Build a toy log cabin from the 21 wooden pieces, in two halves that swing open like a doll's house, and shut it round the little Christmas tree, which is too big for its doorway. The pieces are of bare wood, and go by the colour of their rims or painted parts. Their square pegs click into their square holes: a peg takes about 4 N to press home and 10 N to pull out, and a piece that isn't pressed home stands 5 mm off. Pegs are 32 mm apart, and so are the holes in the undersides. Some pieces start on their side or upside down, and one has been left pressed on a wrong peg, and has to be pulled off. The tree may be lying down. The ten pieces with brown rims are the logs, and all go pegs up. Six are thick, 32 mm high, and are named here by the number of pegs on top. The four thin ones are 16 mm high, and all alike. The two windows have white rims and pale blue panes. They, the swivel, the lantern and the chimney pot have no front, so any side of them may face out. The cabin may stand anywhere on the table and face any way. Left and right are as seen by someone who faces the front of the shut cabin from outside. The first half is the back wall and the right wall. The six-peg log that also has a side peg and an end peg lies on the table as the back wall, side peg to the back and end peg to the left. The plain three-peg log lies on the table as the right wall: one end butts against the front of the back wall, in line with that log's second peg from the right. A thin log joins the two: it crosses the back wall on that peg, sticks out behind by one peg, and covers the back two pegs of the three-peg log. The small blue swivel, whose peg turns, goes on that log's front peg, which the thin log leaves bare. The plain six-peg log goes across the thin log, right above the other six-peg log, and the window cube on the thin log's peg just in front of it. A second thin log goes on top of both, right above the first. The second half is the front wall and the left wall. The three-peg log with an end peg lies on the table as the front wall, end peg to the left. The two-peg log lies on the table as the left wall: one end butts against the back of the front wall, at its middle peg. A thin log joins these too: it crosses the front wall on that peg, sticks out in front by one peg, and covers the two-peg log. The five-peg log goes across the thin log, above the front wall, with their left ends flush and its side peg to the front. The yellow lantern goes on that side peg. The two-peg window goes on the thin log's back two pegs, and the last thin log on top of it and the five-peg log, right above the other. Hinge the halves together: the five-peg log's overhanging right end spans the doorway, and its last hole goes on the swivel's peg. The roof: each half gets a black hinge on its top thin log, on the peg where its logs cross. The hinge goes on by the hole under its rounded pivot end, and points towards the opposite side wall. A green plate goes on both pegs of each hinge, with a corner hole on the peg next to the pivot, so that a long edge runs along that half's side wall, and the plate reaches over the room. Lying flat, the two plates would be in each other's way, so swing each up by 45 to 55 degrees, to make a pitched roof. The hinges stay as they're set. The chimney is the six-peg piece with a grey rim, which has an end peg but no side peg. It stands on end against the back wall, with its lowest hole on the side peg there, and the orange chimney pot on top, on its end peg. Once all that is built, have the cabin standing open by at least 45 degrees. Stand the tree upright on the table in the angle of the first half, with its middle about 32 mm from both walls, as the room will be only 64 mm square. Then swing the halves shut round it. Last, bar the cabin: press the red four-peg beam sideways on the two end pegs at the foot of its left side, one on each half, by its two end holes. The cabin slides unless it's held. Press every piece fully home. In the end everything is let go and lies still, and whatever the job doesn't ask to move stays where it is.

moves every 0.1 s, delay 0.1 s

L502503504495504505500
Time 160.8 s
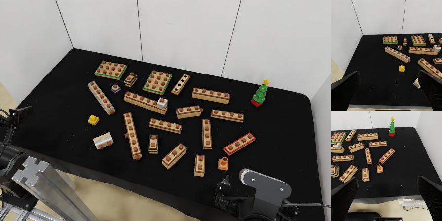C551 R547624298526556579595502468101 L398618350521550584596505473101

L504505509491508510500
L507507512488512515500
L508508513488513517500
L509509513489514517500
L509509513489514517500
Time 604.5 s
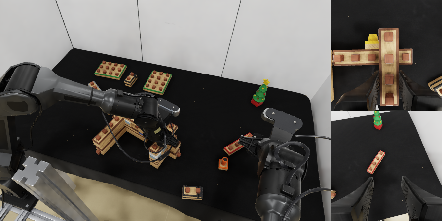C551 R566631328531574560588501453047 L497661348513597522582501443031

L500501500
L500502500
L500502500
L500503500
L500503500
L500502500
L500503500
L500502500
L500502500
L500502500
L500502500
L500502500
L500496498
L500490496
L500492496
L500495497
L501496497
L501497497
L500498497
L501498497
L500498498
L500498497
L501499498
L501499498
L501499498
L501500498
L501501498
L501501498
L500502498
L500503498
L500502498
L500502498
L500502498
L500502498
L500502498
L500502499
hold
L500498500
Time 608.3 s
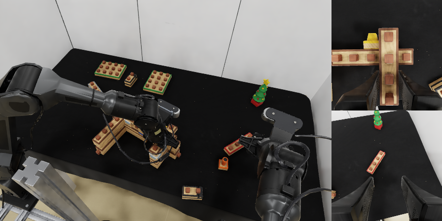C551 R566631328531574560588501453047 L497662348513597522582501443031

L500498500
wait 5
L500499500
L500500500
L495510498499499503490
L489520496498498506490
L482532494497498510490
L476543492496498513490
L471550491496497515490
L475553493497498513490
L478555494497498511490
L500500500500500500490
L500500500500500500490
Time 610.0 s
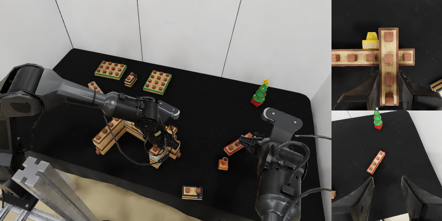C551 R566631328531574560588501453047 L497664348513597522583502444031

L495504499
L496503499
L497500503501500501490
L499496508502500500490
L499496507
L499497507
L499497507
L499497507
L499497507
L499497506
L499497505
L500497504
L500497504
L500498503
L500498501
L500498500
hold
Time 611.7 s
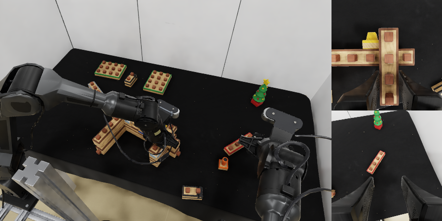C551 R566631328531574560588501453047 L497664349513596523583502444032

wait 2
L500499500500500500518
L500499500500500500518
L500499500500500500515
L501503498
L500506496
L500505497
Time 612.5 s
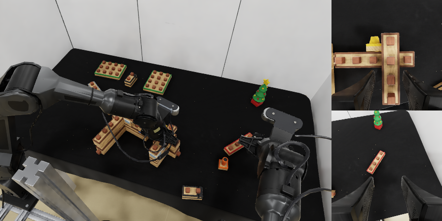C551 R566631328530574560588501453047 L497662351514596525582503443048

L500505497
R490507502498498503500 L499495495
R480513505496495505500 L498484493
R470520504494493507500 L495472494
R465525502492492508500 L492463496499499499500
R464529500490492508500 L491459498
R464530497489493508515 L485464507499499498500
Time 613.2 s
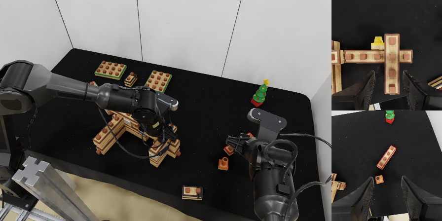C551 R555636330518578560592507462047 L495652350513596524583503445048

R465529494489493507515 L480470517499499497500
R465529492488492506508 L476474525499498497500
R477521493491495503500 L481485520
R478521489490495502514 L479490520499498499500
R475523486489494501514 L475491522499498498500
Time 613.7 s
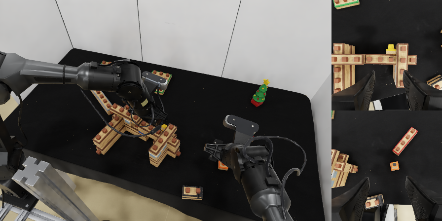C551 R542645329506585553595512471068 L488642358516596524585500447048

R469527483487492502508 L471490527499497497500
R479521486490495501500 L479492520500498497500
R481521483490495499508 L480492520501498496500
R480523479489494498508 L477492521501498495500
R476527475487492497500 L472490525501498495500
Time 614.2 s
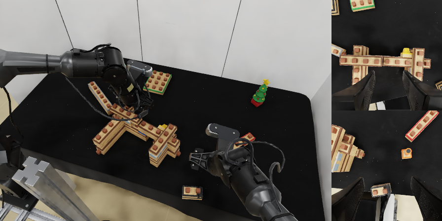C551 R530652323498590543597512480083 L477639368516596525587498450048

R485520481490495497500 L480492519501498495500
R487521479491495496500 L479493517502498495500
R487525476491493494500 L475493517502498495500
R485529471489492493500 L470491520503498495500
R492521479492495494500 L478493516502498496500
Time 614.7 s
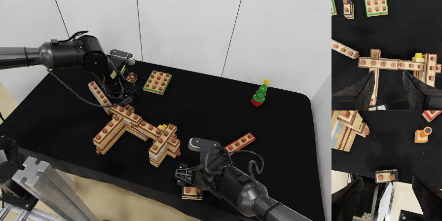C551 R522661314497595531599506490083 L465635376519594527589495454048

R497521489495497495500 L477493514503498495500
R500524496497498496500 L472493514504497495500
R500528499498497497500 L466492516505497495500
R500520500499498498500 L476494513504498496500
R500511500 L475495511504498496500
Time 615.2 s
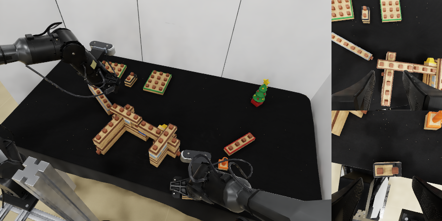C551 R520670312500596527600503493083 L453632383521592532591494458048

R501505499 L470495510505497495500
R502503498 L464494512506496495500
R502503497 L475495509505497496500
R503503497 L474495507506497496500
R503503498 L469496506507496497500
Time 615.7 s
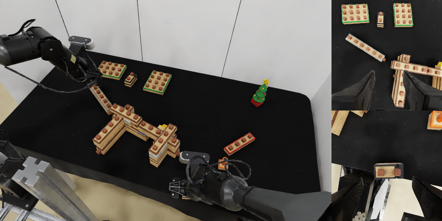C551 R520671312500596527600502493083 L440631387523590538592493462048

R502502499 L462496506508495497500
L473497505506496497500
L473497503507496497500
L468497501509495498500
L461498500510494499500
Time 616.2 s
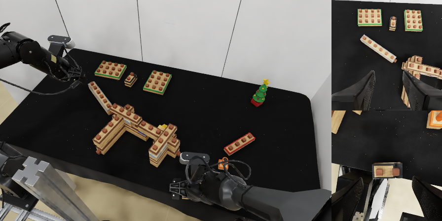C551 R520671312501596527600501493083 L424629388521585548595494469048

L473498501508496499500
L473499499509495499500
L472500497509494500500
L470500496510494500500
L474500497509495500500
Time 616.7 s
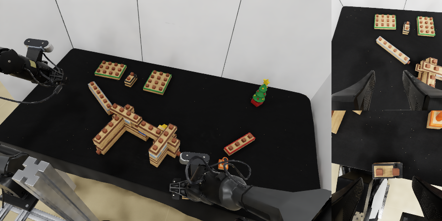C551 R520671312501596527600501493083 L411630386515580558597499477048

L483499499507497500500
L487499499506497500500
L488500499506497500500
L488500499505497500500
L490500499505497501500
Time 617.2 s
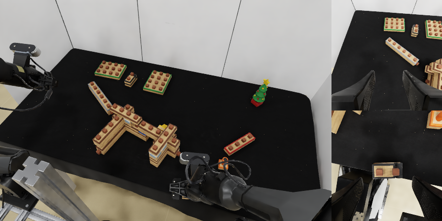C551 R520671312501596527600501493083 L405630385512577563598501480048

L492499499505497500500
L492500499505497500500
L491500500505497501500
L491500500504498501500
L494499501504499500500
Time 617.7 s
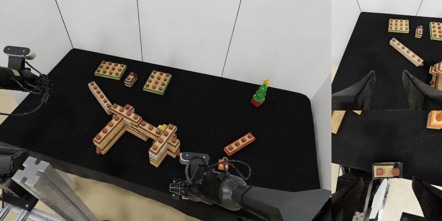C551 R520671312501596527600501493083 L402630384509575565599503484048

L497499501503500500500
L500499502
L500499502
L500499502
L500499502
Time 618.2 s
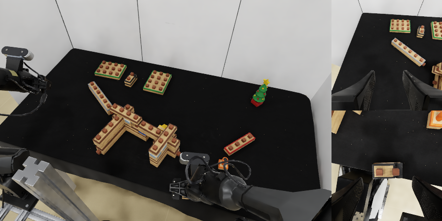C551 R520671312501596527600501493083 L401630383509575566599503483048

hold
hold
hold
hold
hold
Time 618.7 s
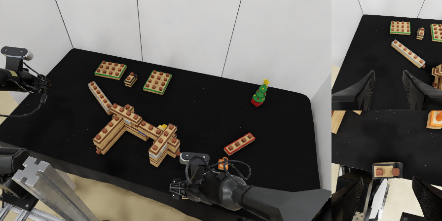C551 R520671312501596527600501493083 L401630384509573567599503484048

R501508502
R501515504
R500518505
R499514506
R499512505
R499510504
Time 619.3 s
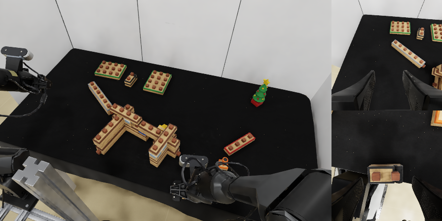C551 R521677313502597525600499494083 L401630384509573567599503484048

R499509503
R499509503
R499508503
R499507502
R499506502
